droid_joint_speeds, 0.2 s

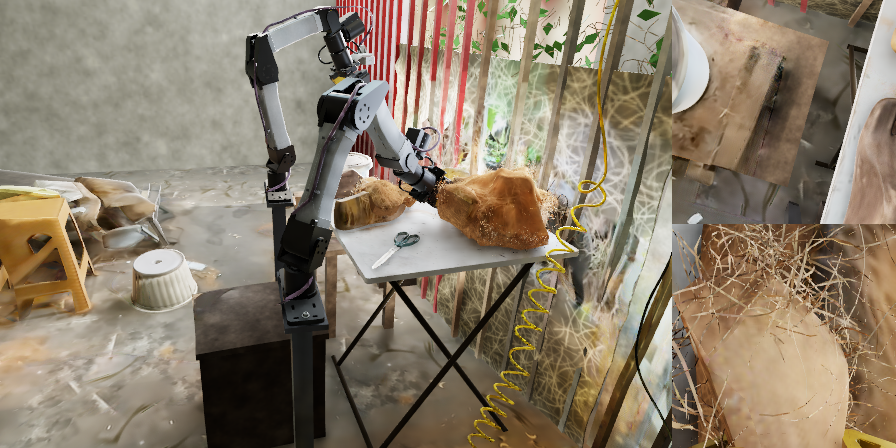R joints 42 118 70 10 20 -69, 434 9 745, 78 26 -57, 57 7 82, 28. L joints 22 78 98 -82 0 0, 265 416 975, 43 17 -89, 37 -93 0, 94. Camera -82 -1117 1191, 17 90 -40, 98 -18 1

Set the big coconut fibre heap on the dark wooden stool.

[-0.24, 0.15, 1.04, -1.17, -0.39, -0.16, 1.00, 0.00, 0.00, 0.01, 0.00, 0.00, 0.00, 0.01]
